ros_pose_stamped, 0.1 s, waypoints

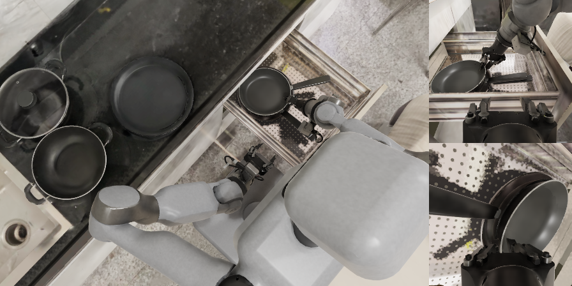R 243 -422 153, 53 -16 -83, 82 35 46, 15. L 160 -183 279, -1 -80 -60, -100 1 0, 56. Camera 171 96 1491, 12 -13 -98, -74 -67 0
right_pose: {position: {x: 0.2430, y: -0.4220, z: 0.1534}, orientation: {x: 0.563, y: 0.775, z: 0.096, w: 0.272}}
right_gripper: {position: 0.0153}
left_pose: {position: {x: 0.1600, y: -0.1833, z: 0.2786}, orientation: {x: 0.628, y: -0.637, z: 0.315, w: 0.317}}
left_gripper: {position: 0.0557}

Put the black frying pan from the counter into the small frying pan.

right_pose: {position: {x: 0.2430, y: -0.4220, z: 0.1534}, orientation: {x: 0.564, y: 0.775, z: 0.095, w: 0.270}}
right_gripper: {position: 0.0131}
left_pose: {position: {x: 0.1603, y: -0.1827, z: 0.2785}, orientation: {x: 0.631, y: -0.632, z: 0.317, w: 0.318}}
left_gripper: {position: 0.0561}
